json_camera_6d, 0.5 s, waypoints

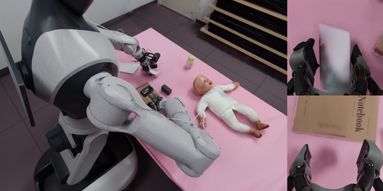R 37 41 1002, -43 -9 90, 76 -58 31, 89. L 67 -175 1181, 62 61 49, -41 79 -46, 62. Camera 900, 0 -59 -81
{"right": {"position": [0.037, 0.041, 1.002], "rotation": [-0.490, -0.812, -0.317, 0.757, -0.577, 0.308], "gripper": 0.089}, "left": {"position": [0.067, -0.175, 1.181], "rotation": [0.668, -0.079, -0.740, -0.414, 0.787, -0.458], "gripper": 0.062}}

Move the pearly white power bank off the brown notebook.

{"right": {"position": [0.037, 0.043, 1.002], "rotation": [-0.489, -0.813, -0.316, 0.758, -0.575, 0.306], "gripper": 0.090}, "left": {"position": [0.090, -0.206, 1.207], "rotation": [0.712, -0.173, -0.681, -0.271, 0.826, -0.493], "gripper": 0.038}}
